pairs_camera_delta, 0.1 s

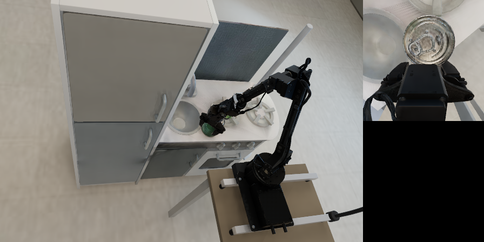R 101 22 1009, -22 37 90, 80 60 -5, 48. Camera 898, 28 -48 -83

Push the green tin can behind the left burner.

position x=+8 y=+2 z=+2 rotation rx=-0.8 ry=+1.2 rz=-0.1 grip=+1
